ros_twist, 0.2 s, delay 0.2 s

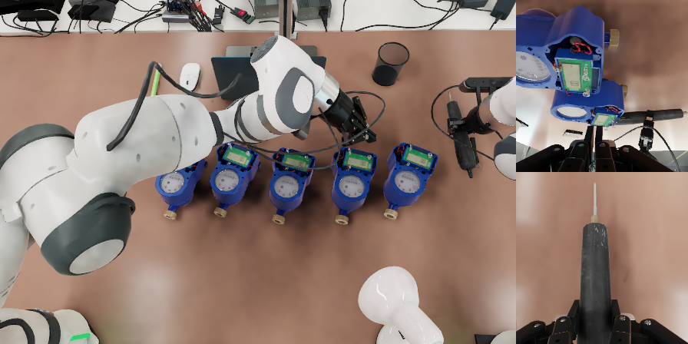R 578 -480 41, 31 2 -95, 3 -100 -1, 35. L 470 -193 184, -11 -69 -71, 99 -15 -1, 4. Camera 10 8 957, 42 7 -90, 5 -100 -5

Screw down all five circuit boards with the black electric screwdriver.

right_twist: {linear: {x: -0.001, y: -0.002, z: -0.030}, angular: {x: 0.00, y: 0.00, z: 0.00}}
right_gripper: {position: 0.018}
left_twist: {linear: {x: 0.000, y: 0.000, z: 0.000}, angular: {x: 0.00, y: 0.00, z: 0.00}}
left_gripper: {position: 0.004}
